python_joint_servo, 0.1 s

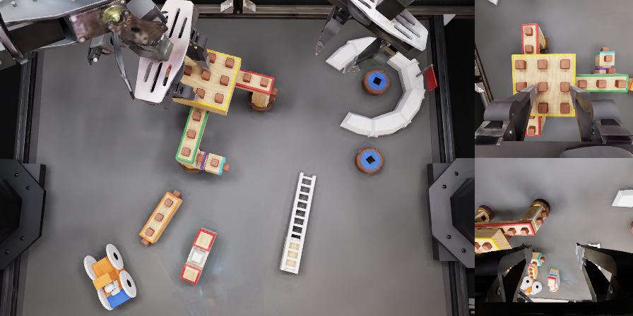R joints -50 3 11 22 72 61, 237 -152 190, -15 36 -92, -47 -85 -26, 50. L joints 33 10 5 -10 62 -129, 209 62 162, -3 -28 -96, -96 28 -5, 46. Camera 3 0 712, 14 0 -99, 0 -100 0
right.servo_j([-0.867, 0.044, 0.187, 0.387, 1.250, 1.064])
right.gripper.move(0.050)
left.servo_j([0.569, 0.180, 0.086, -0.171, 1.080, -2.251])
left.gripper.move(0.046)

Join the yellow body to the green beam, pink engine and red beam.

right.gripper.move(0.051)
left.servo_j([0.572, 0.195, 0.091, -0.175, 1.077, -2.247])
left.gripper.move(0.000)
